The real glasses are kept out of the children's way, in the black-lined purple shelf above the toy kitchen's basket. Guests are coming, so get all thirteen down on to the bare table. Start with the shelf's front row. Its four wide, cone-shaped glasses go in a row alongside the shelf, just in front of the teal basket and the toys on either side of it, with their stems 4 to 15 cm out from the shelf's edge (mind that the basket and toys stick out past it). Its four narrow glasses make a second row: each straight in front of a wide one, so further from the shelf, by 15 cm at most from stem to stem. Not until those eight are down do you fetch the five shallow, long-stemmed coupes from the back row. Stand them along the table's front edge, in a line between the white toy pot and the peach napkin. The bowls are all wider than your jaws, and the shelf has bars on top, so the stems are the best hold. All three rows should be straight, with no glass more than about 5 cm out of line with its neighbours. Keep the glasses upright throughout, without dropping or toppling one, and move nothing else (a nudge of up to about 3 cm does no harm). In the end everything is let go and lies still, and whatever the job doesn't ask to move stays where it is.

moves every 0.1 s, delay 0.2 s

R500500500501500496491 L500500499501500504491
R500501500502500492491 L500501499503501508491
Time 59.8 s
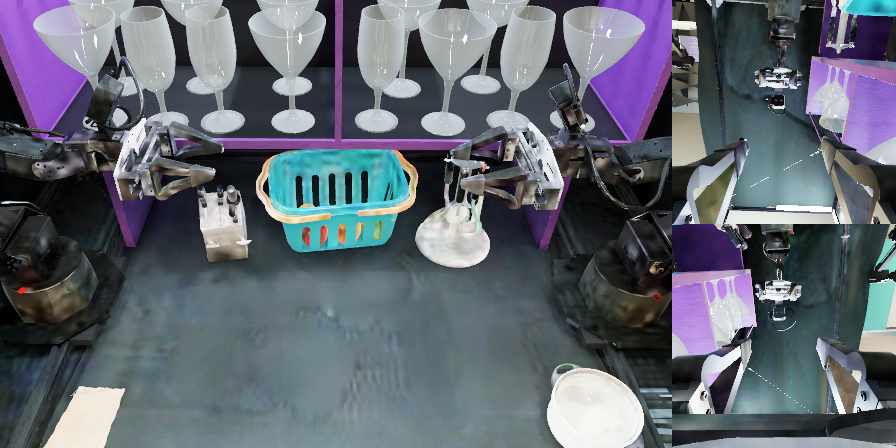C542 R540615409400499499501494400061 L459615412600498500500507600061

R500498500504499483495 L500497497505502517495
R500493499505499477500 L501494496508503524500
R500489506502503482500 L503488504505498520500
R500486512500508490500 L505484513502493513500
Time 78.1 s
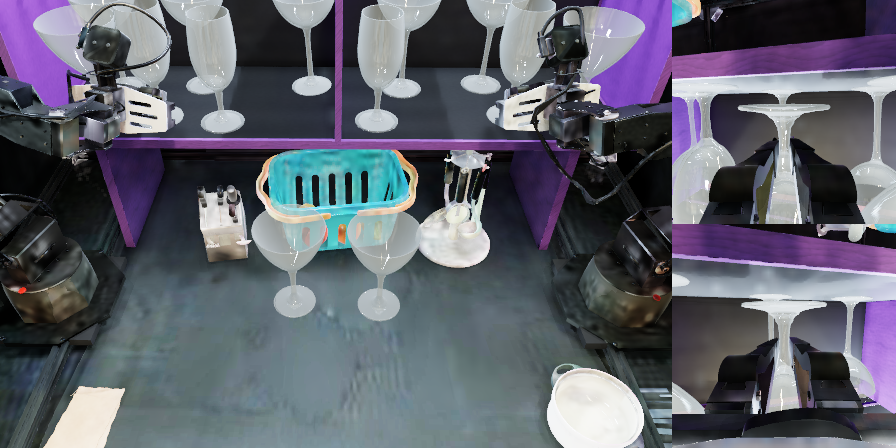C542 R567612453473524593404500472008 L432612450529525592405500530004

R472507438500492500494 L523507436500509502497
R472514434500492499494 L526515435500509502497
R473525431500491499494 L529524436500509501497
R474531432500491499494 L530529437500509501497
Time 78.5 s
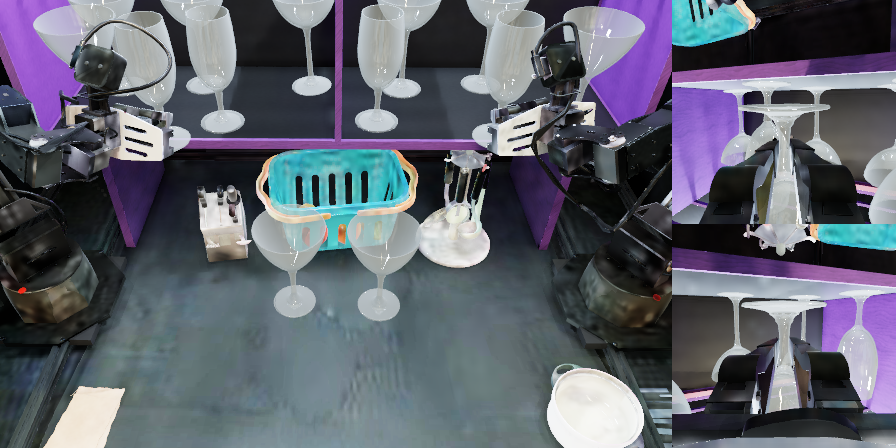C542 R556613429462524589408499461008 L442613426540525588409501541004

R474538434500491499494 L532536439500510502497
R474542436500491498494 L534540440500510502497
R474544443500491499494 L535543446499510501497
R474546450500491499494 L534545451499509501497
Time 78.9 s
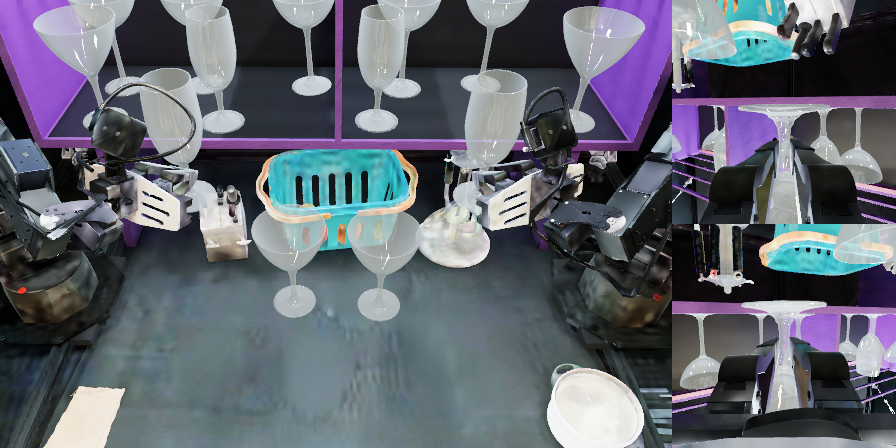C542 R546626405452524584413500450008 L455626404550524583414500552004

R472545461500492499494 L533545461499508501497
R470544468500492499494 L533544470500507501497
R464548475499492500494 L536548478500507500497
R460553481500492500494 L540553485499506500497
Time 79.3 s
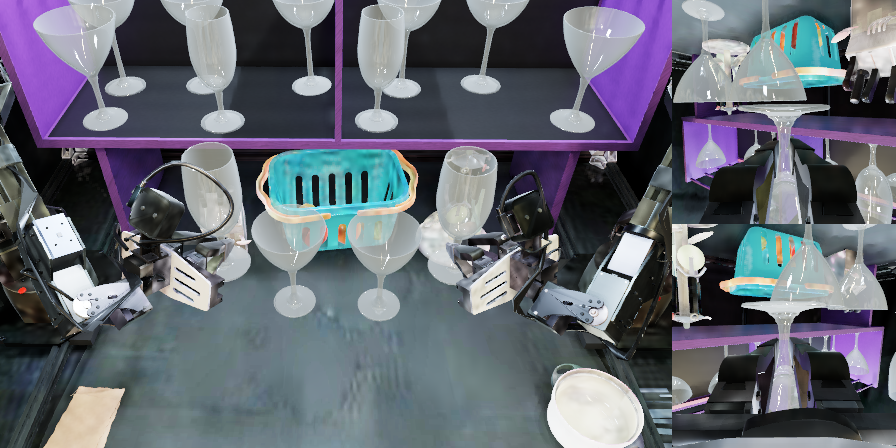C542 R537640392444525579418501442008 L466640391558525578420499560004

R461556491500494500494 L537555492499505500497
R464556499500495500494 L533555497499503500497
R474551504499497500494 L524551500499502500497
R482547508 L517546502
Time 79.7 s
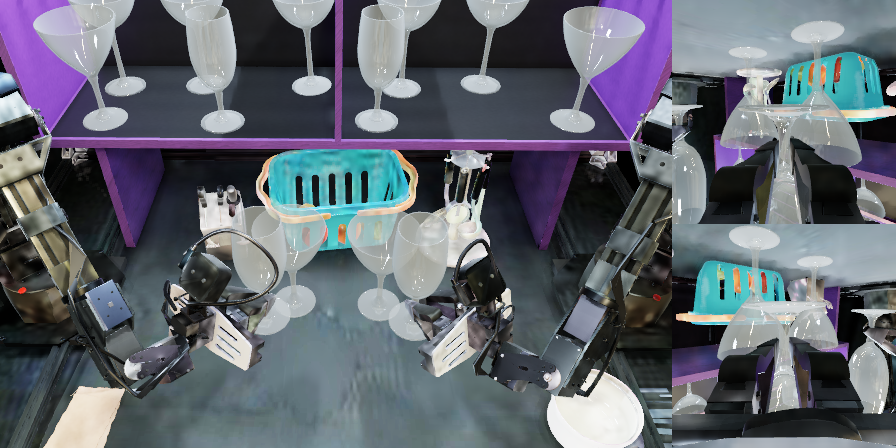C542 R523660385436525573425501434008 L479660386564526573425499566004

R490539509 L509537504
R495532509500500501494 L504530505500500500497
R500522508 L500519505
R502514507 L499512504
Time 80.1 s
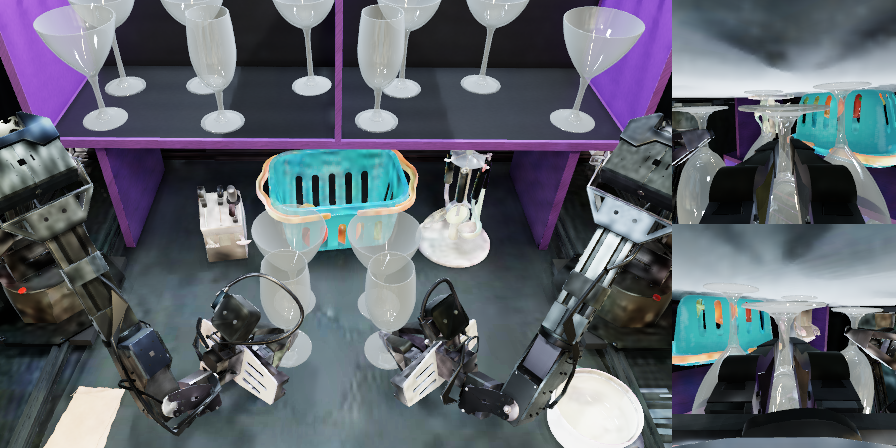C542 R517676386434525571427501432008 L484676386565526571426498568004

R503506507 L498505504
R504503506 L497503505
R505504507 L495502506
R505504507499503498494 L495503506
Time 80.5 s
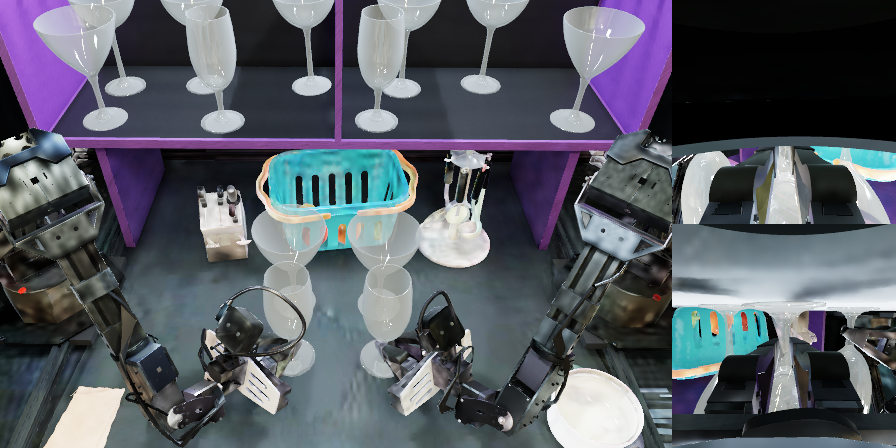C542 R517679386433524570428500431008 L485679386566525571427499568004

R504504505499503498540 L496503504499498501540
R503504503499503498540 L497502503499497501540
R503502503500502499535 L497500503499497501538
R504500504500502499515 L496498504499498500518
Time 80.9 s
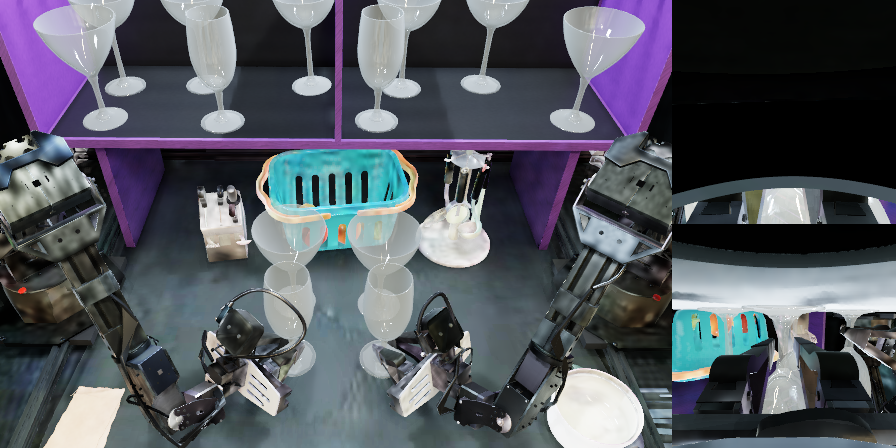C542 R516680386434525571427500431042 L485681385566525571427499568040

R504499506 L496497505500498500506
R504499506 L496497505
R504498505 L495497505
R504499505 L496498505
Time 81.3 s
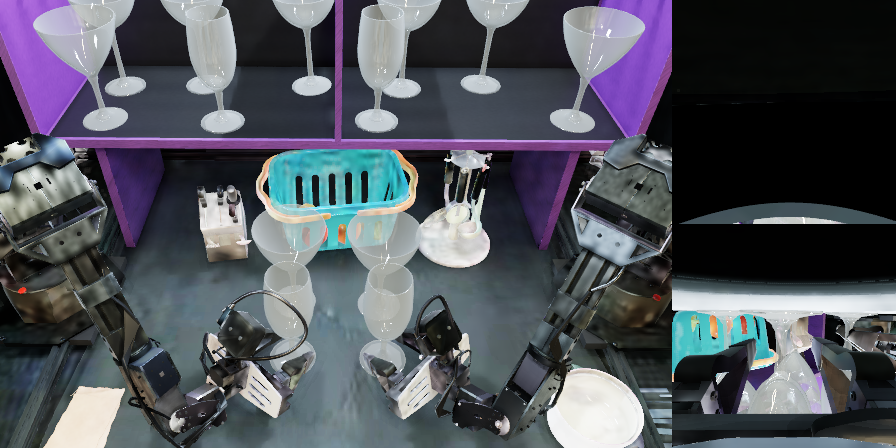C542 R516681386434525571427500432051 L485681385566525571427499568051

R504498505 L497497504
R503498504 L498497503
R502497504 L499497502
R502497503 L499498501
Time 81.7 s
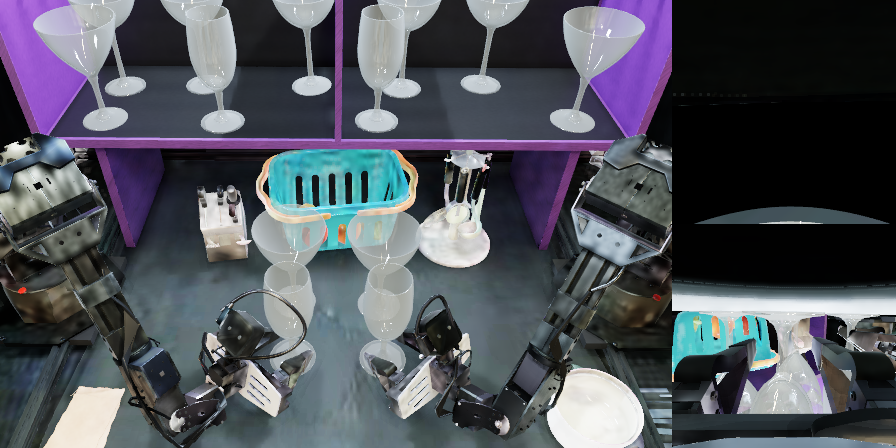C542 R517681386435525571426500432051 L485681386565525572426499567051

R501497502
hold
hold
hold
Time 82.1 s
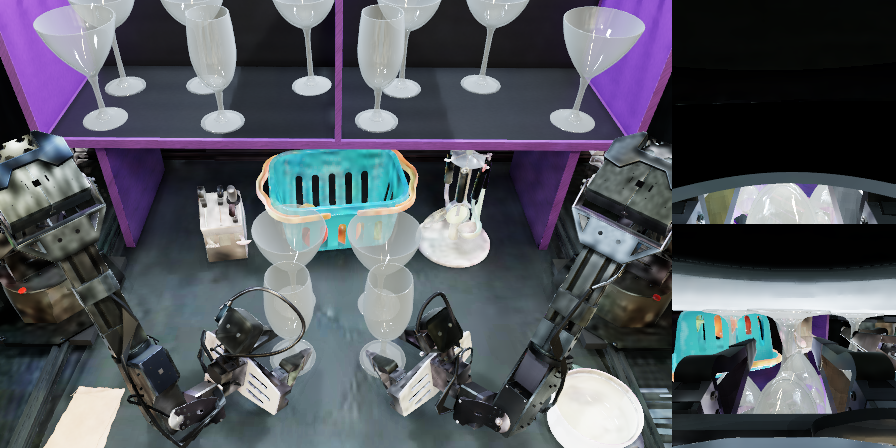C542 R517680387435525572426500433051 L484680386565525572426499567051

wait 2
R504499495 L495498496
R509497490500501500500 L490497493500499501500
R520493482500502500500 L478492486499498501500
R529489473499503500500 L467490479500498501500
R537483476499504501500 L459484482500496501500
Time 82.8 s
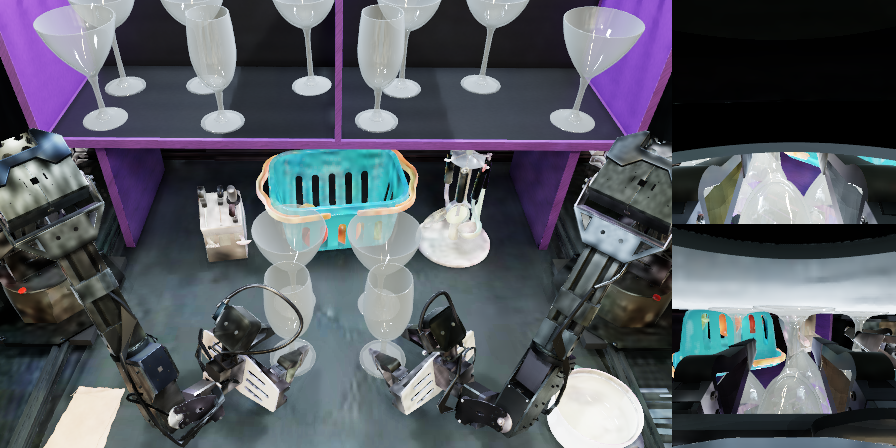C542 R520679386437525574424501435051 L482679386562526574423500564051

R540478483499506501500 L455481490501494501500
R541472500499508501500 L456473505501491501500
R542468513500510500500 L458468517501489501500
R540462527501513500500 L461462530501487501500
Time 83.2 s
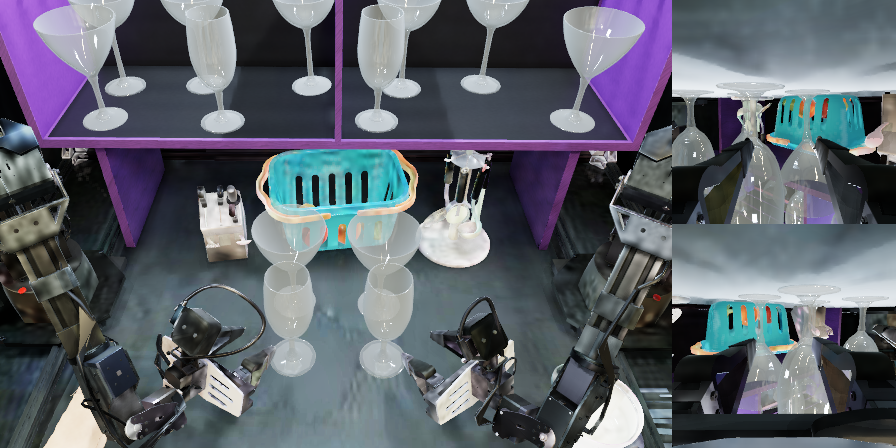C542 R534672381442525578420500440051 L467672383556526579418501558051

R539458535501514500500 L463459537501486501500
R537456544501515500500 L466455544502485501500
R536454549501516500500 L467454550502484501500
R535455554502517500500 L469454554502483501500
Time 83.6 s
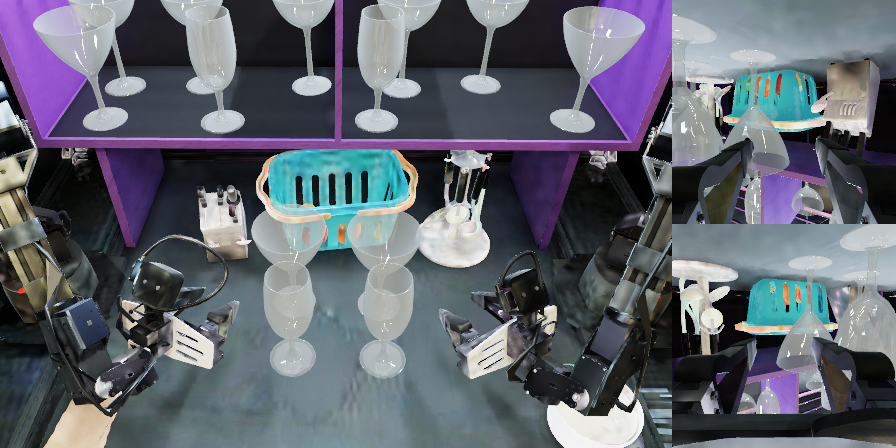C542 R547656392455525586411499454051 L454656394542526587410501543051

R534455555502517500500 L470454554502483501500
R534456555502517499500 L469456555502483501500
R534457555502517499500 L469456554502483501500
R535460553502517500500 L469458553503484501500
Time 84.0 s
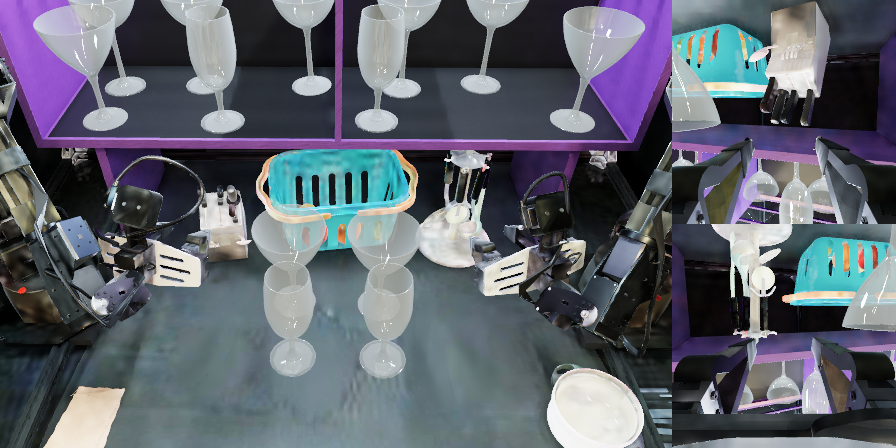C542 R561637415477524594403499476051 L442637416520525595402502520051

R534462551503517500500 L469459552503484501500
R533467547503516500500 L469464548503485501500
R532470544503515499500 L469469545503485501500
R531477539503513499500 L471477539504487502500
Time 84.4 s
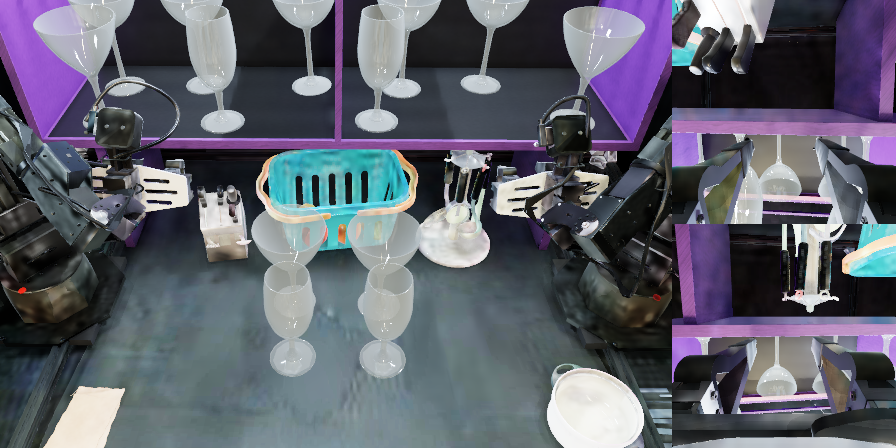C542 R572625431495523597400499495051 L431624433503525597400502502051

R529481534504512499500 L473482534504488502500
R525487527504510499500 L477488526504490503500
R521490522503509498500 L480491521503491503500
R515493516503506498500 L486494514503494503500
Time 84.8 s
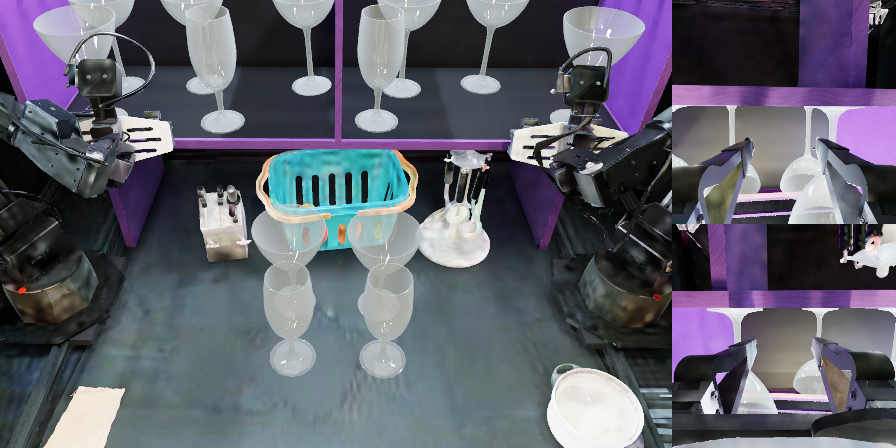C542 R584618445511522597401498511051 L420617446487523596401503486051

R511495512503504498500 L489496510503495503500
R503497505503502498500 L497498505503498504500
R497498501502500498500 L503499501502500504500
R494499499502499497500 L506499499502501503500
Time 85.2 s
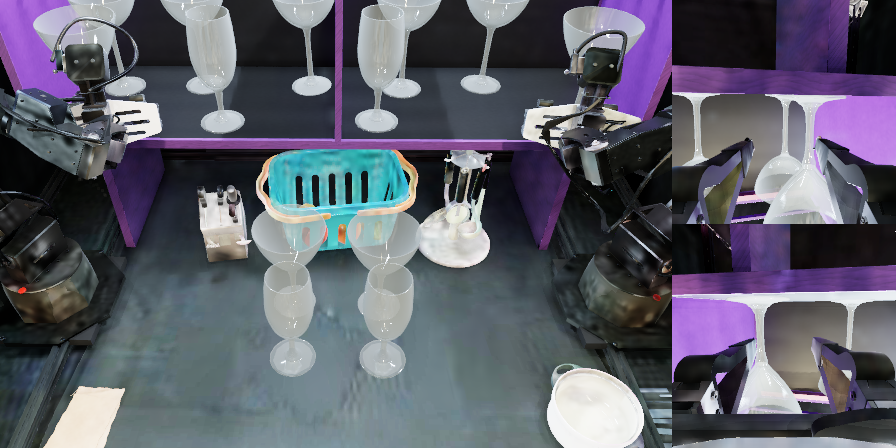C542 R591616450517521596402497518051 L413616451479521595402503478051

R493500499502499497500 L506499499502501503500
R493500499502499497500 L506499499502501503500
R493500499502500497500 L507499499501501503500
R494500499 L506500499501501503500
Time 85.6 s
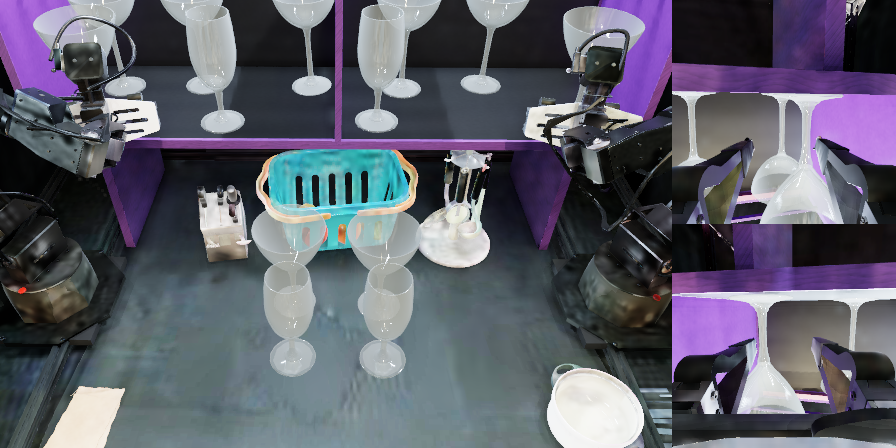C542 R590616450517520596402498518051 L413616451479521596402502478051

R496500499 L505500499
R498499500 L503499499
hold
hold
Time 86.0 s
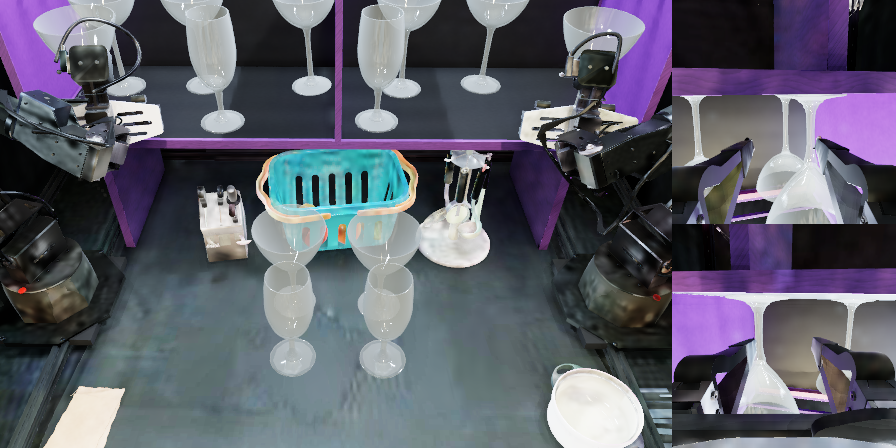C542 R589616450518518597402500518051 L414616451479519596402500479051

hold
R507498505500502501500 L493498505500498500500
R516496511500504501500 L485497511501495500500
R523497519500505500500 L478497518501494500500
R526499524501505499500 L474498523501495500500
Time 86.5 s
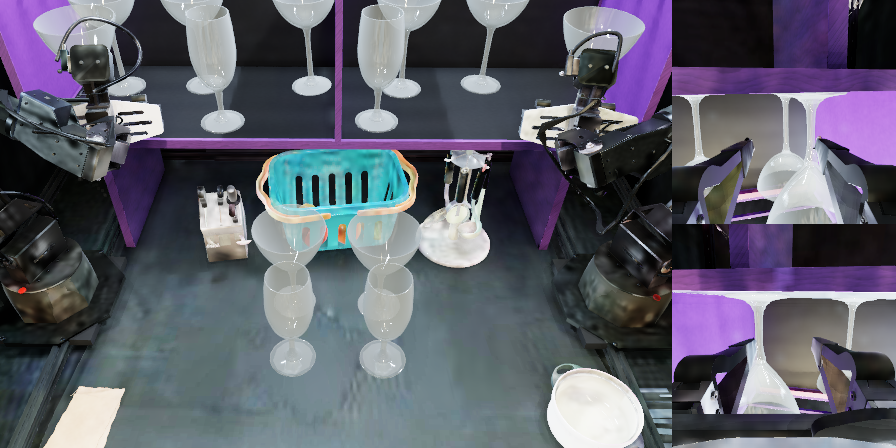C542 R592615452520519596402499521051 L412615453476519595403500476051

R521501523 L479500522501497500500
R515501519 L485502519
R507502511500499499460 L493502511501500501460
R503502505500499499460 L496502505500500501460
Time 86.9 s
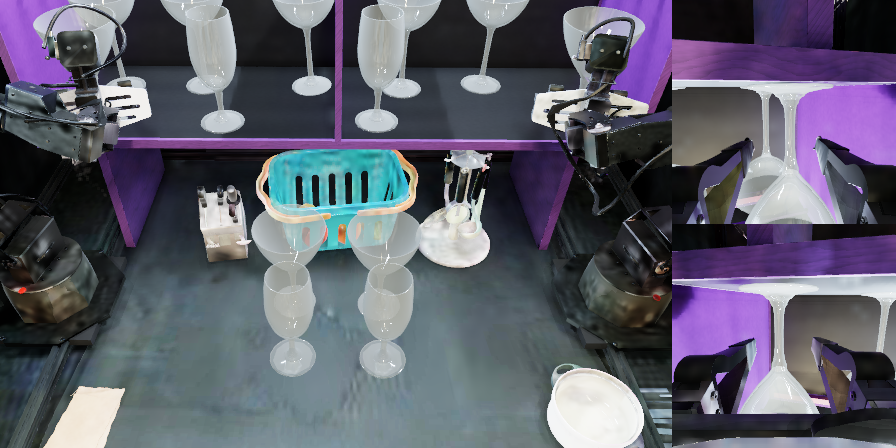C542 R598614459524518595403499525051 L406614459473519594404501472051

R501502501500499499463 L498503501500500501462
R501502500500499499482 L498502501500500501482
R501502500500499499494 L498502501
R501502500500500499494 L499503501
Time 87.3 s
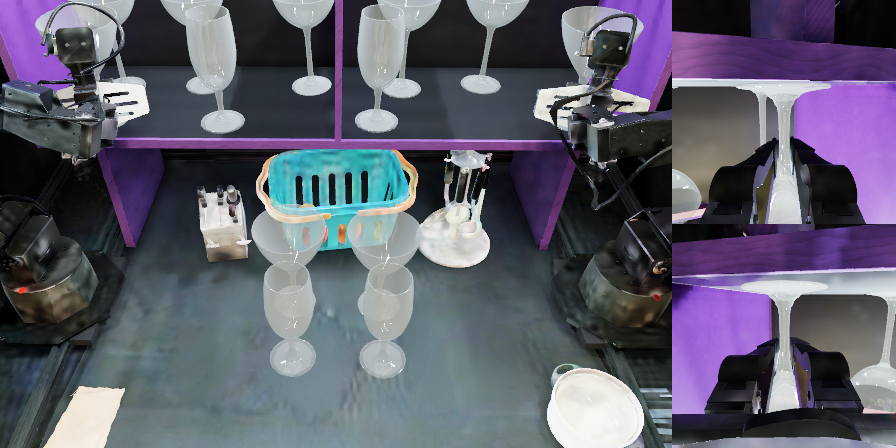C542 R599614460524518595403499524008 L406614460473519594404501472004

R501502500500500499494 L498502500
R500499500 L498499500
R500496500 L499496500
R500492500 L499493500
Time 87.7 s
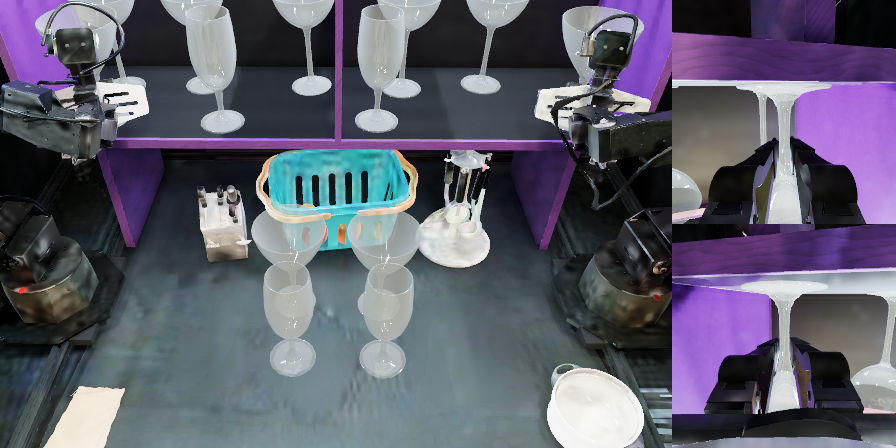C542 R599614461523518596403499524008 L405614460473518595404500473004

R500488500 L499489500
R500489500 L500489500
R500491500 L501492500
R499493500 L502493500
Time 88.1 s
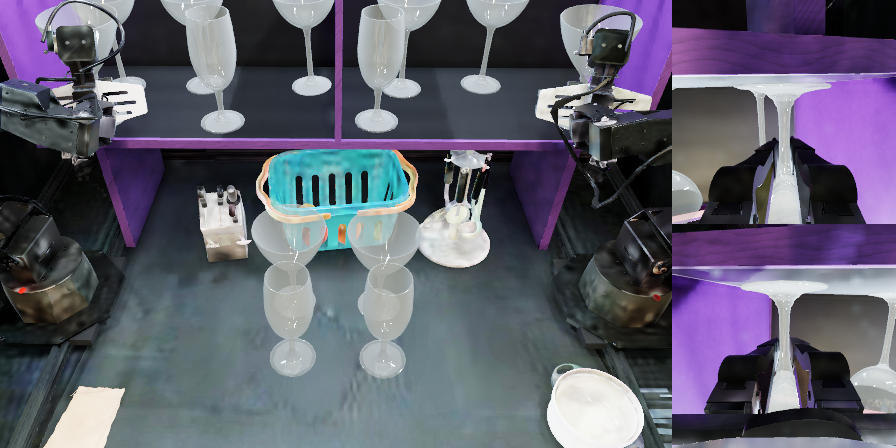C542 R599613460524518595403502524008 L405613460473519594404498473004

R499493500 L502494500
R499493500 L502494500
R499493500 L502494500
R499495500 L501495500
R499497500 L501497500
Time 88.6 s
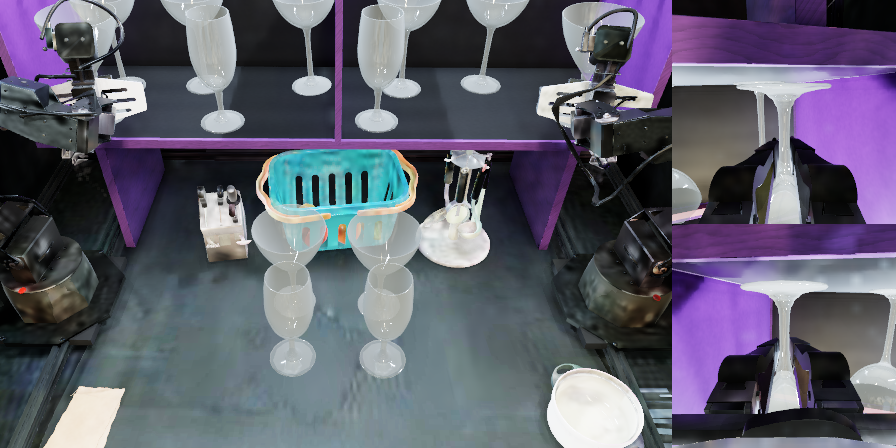C542 R599612460524518595403501524008 L405612460473519594404499472004

hold
hold
hold
hold
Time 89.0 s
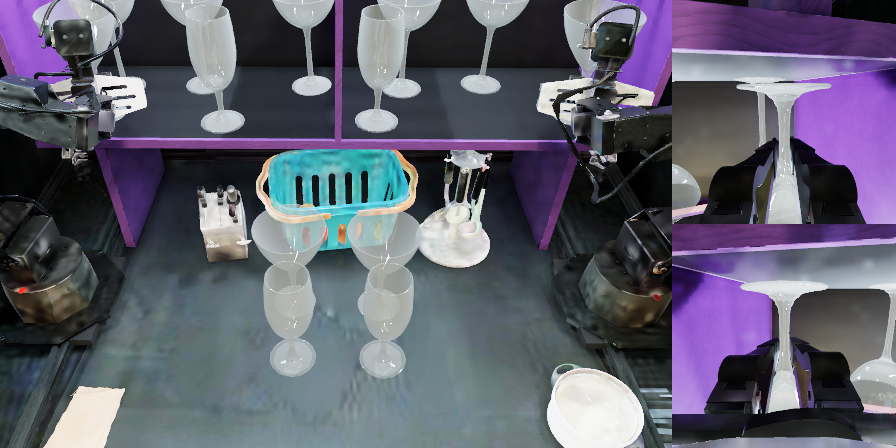C542 R599611460524518595403500524008 L405611460473518594404500472004

R494497497500499500494 L505497496500502500497
R489493495500497500494 L510494492500503500497
R476489487500493499494 L523490484500508500497
R466486480500491499494 L533487478500511500497
R454488470500487499494 L544488469500516501497
R448492463500485500494 L551491464500519501497
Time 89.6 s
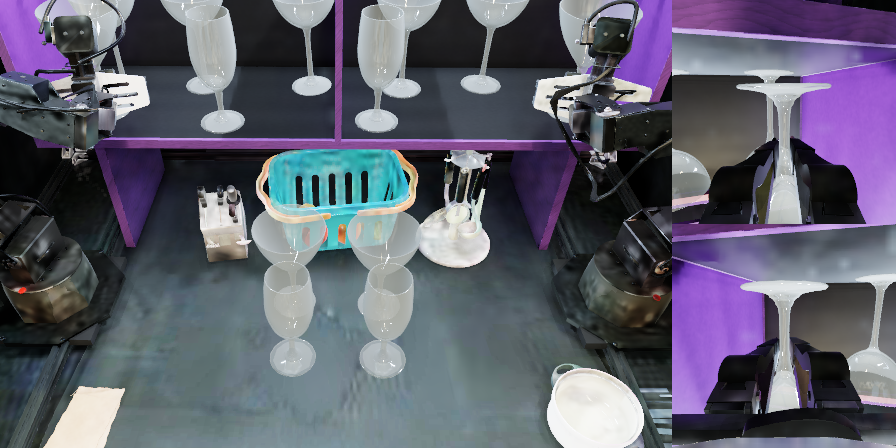C542 R592607457518518597402499518008 L411607456479518596402501479004

R446499456500484500494 L552498457499520501497
R447504452499484500494 L551504452499519500497
R452515448499486500494 L545515449499517500497
R456523445499489499494 L539524447499516500497
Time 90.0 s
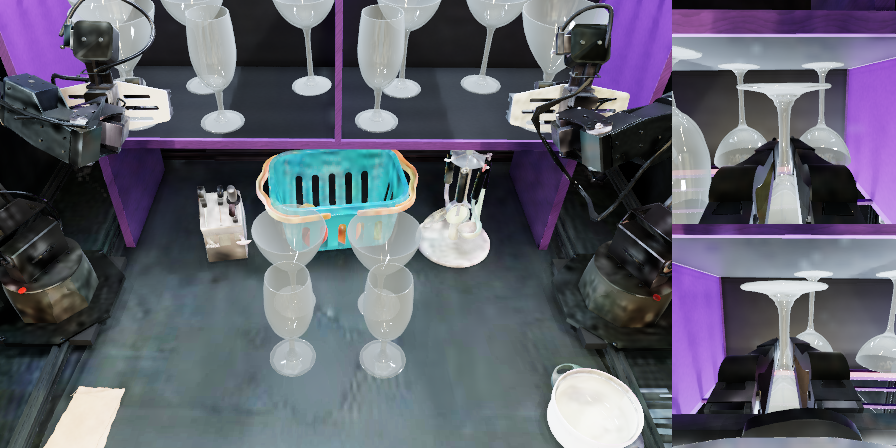C542 R574606442499517599400500499008 L429606443501518598400500501004

R465535450499492499494 L533541448499514500497
R473542457499494499494 L529553450499513500497
R478556468499495499494 L524565457499511501497
R481567474499496499494 L518571464500510502497
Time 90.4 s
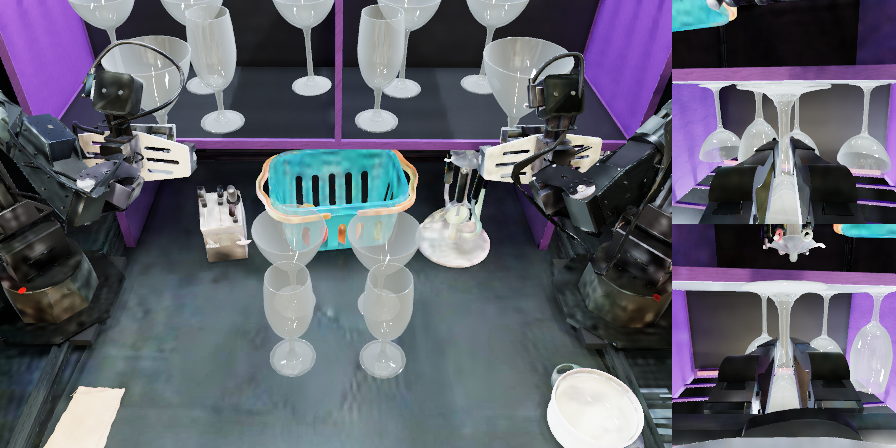C542 R558618423486517598401499486008 L444620422521518596402502521004

R486576484 L513574475500509503497
R491580491 L509574483500507503497
R496578496500499497494 L505570493500505502497
R499574499 L502567500500503502497
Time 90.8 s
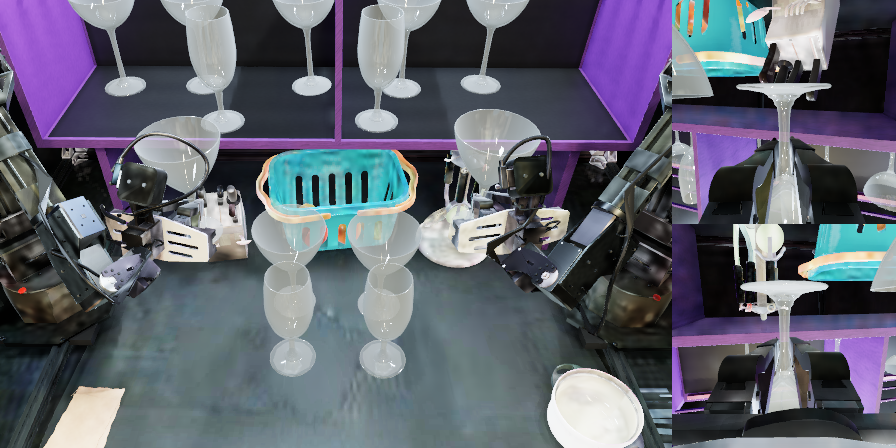C542 R552641416483518597402498483008 L450642413530518594405502530004

R502563501 L499559505501502502497
R504555502 L496553508
R506543504 L495542510
R507535504 L494535510
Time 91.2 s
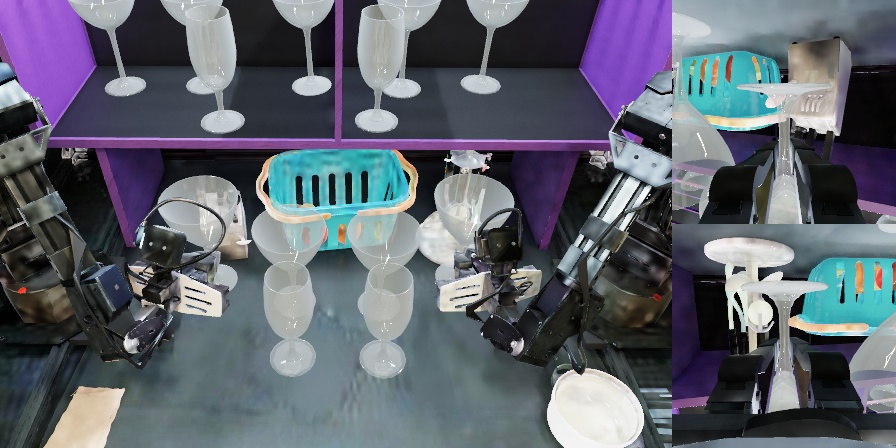C542 R549666415481518597402499481008 L453666412535519592406501535004

R507524504 L493523509
R507516503 L493516508
R507509503 L493508508
R506504503 L493504507
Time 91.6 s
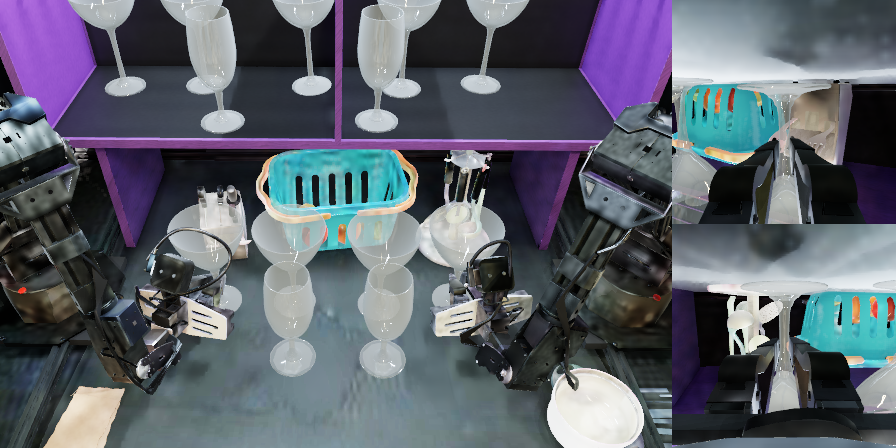C542 R550675415481518597402500480008 L453675413535518592407500536004

R506503503 L493502507
R507503503 L492502507
R506503501499502500540 L493502506499498501540
R505503499499502499540 L493502505499498501540
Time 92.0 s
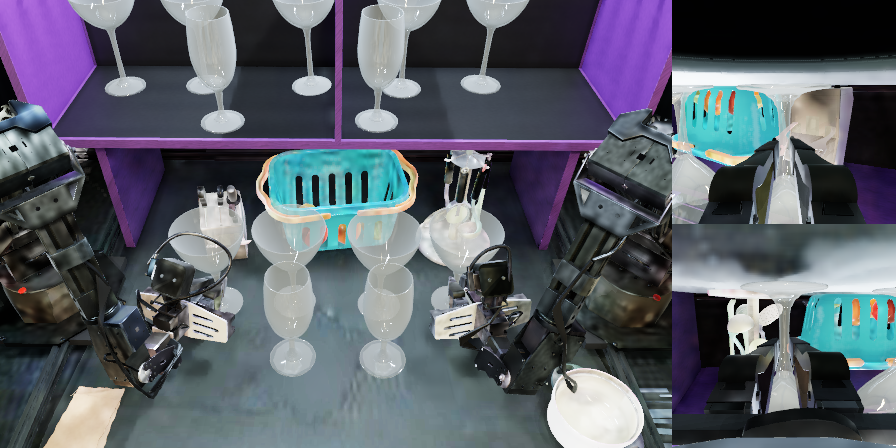C542 R550675415481516597402500481008 L453675413536517592407501536004

R505501499499502500535 L492500505500497501538
R506499500499502500515 L492499506500497501518
R507499501 L493499505500497501506
R507499501 L493498505
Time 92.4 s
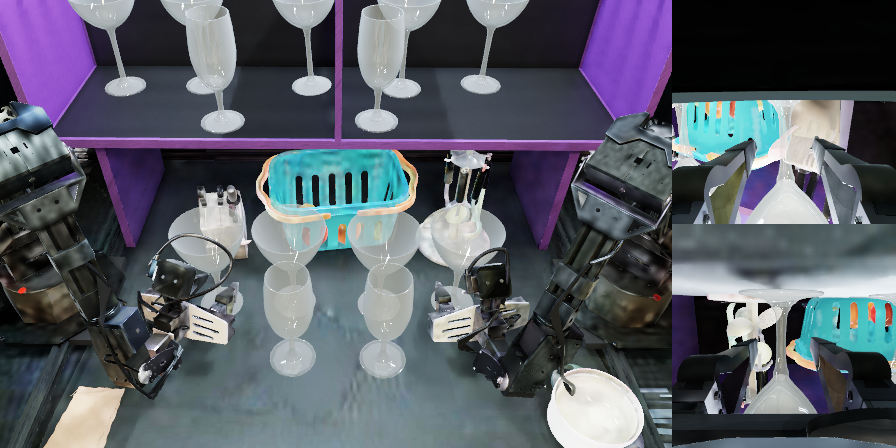C542 R549677414481517597402500481051 L453676413536518592407500536051

R507499501 L493499505
R507498501 L494498505
R506498502 L496498504
R504498502 L497498503
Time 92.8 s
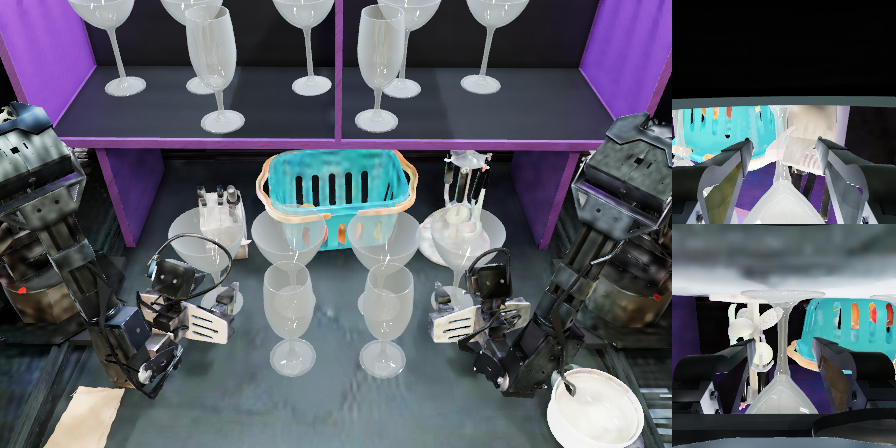C542 R550677414482518597402500482052 L452676413534519592406500534052

R502498501 L499498502
R502498501
hold
hold
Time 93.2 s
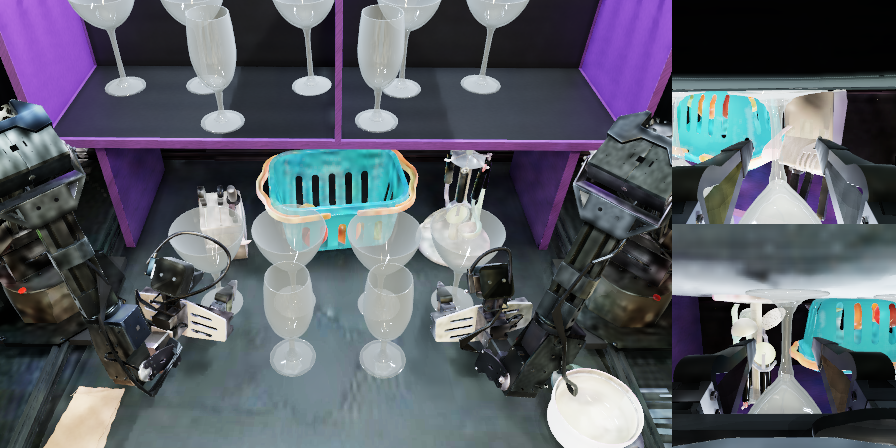C542 R550676414482518597402500482052 L452676414533519592406500534052

hold
hold
R501497494 L498497494
R502493487 L496495488
R504482474 L493487475
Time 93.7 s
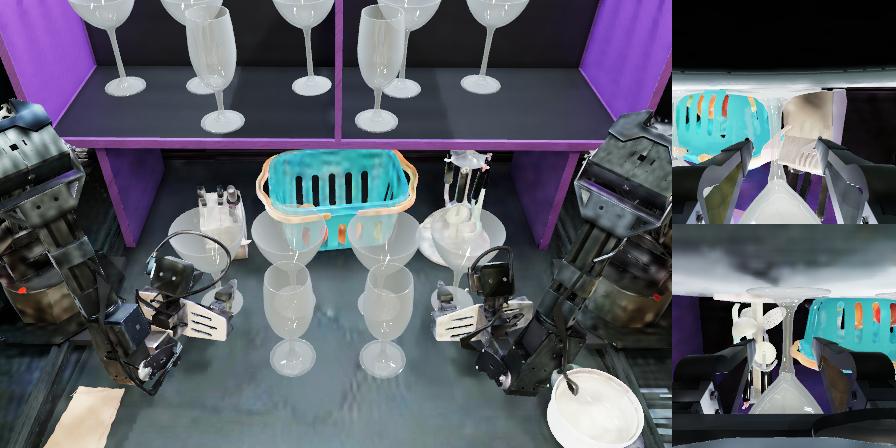C542 R551676414483518597402500483052 L451675414532518593406499533052

R503474462499499500500 L492479462
R503460456498498500500 L490466455497502499500
R504449455497498500500 L488457454497501499500
R501441465497497500500 L489447461496501498500
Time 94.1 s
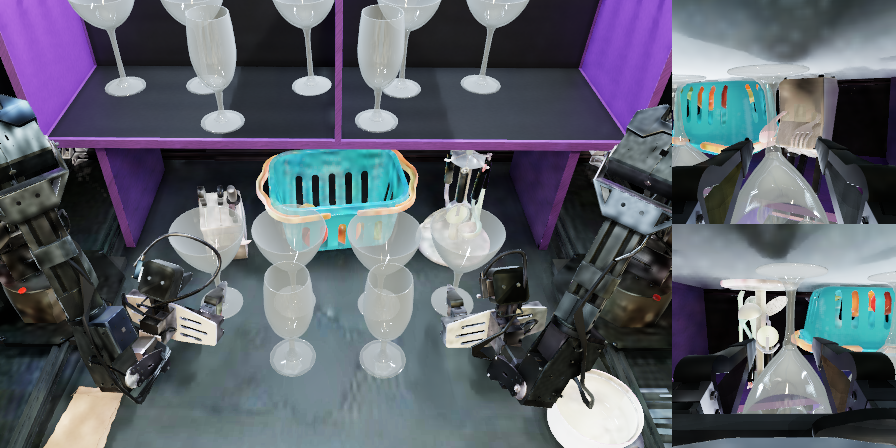C542 R553665402481518597402501481052 L447667404532518593406498533052

R498439474497496500500 L490443469497501499500
R492443491497495501500 L494444484497500499500
R487447504497494502500 L497447495497500498500
R478450524498492502500 L502450514497500498500
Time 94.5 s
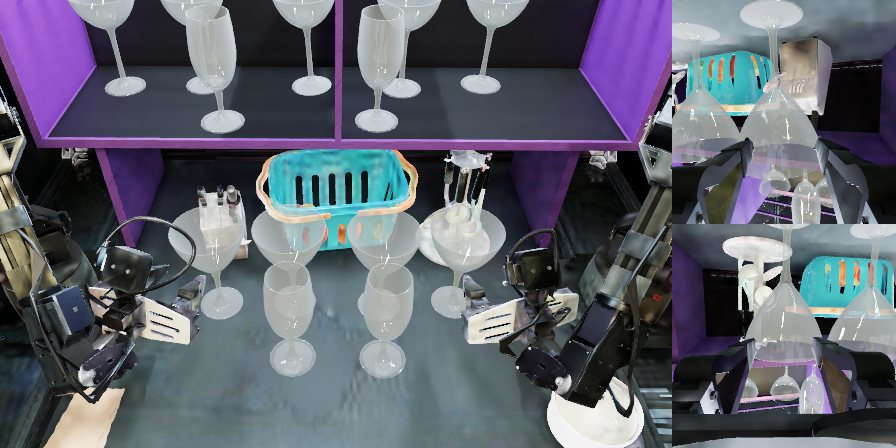C542 R554647395477520595403502476052 L444650396532520593406497533052

R471452540498491501500 L505452527497500498500
R465458557498490501500 L508455546497499498500
R462462564499488501500 L509459559
R462469567500488501500 L511465563499499498500
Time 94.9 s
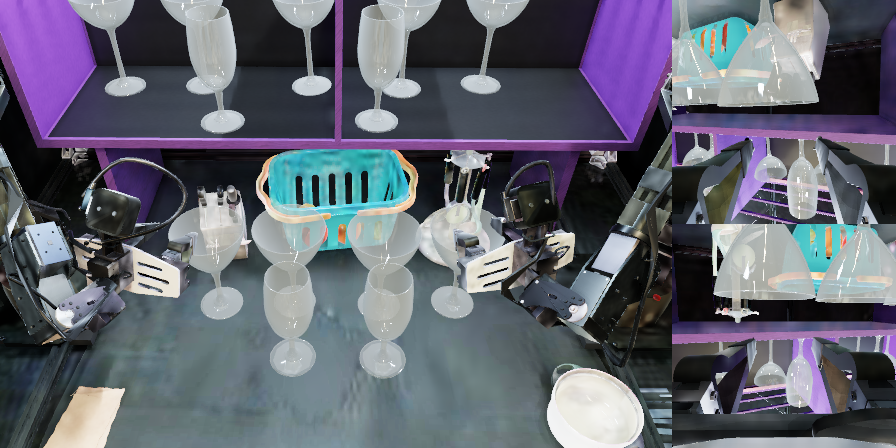C542 R544629409465524590407500464052 L444631408531524592405498532052

R463473566500488501500 L512470563499499498500
R466481560500490500500 L513478557
R468485555501491500500 L513482552
R472491546501493500500 L513488542
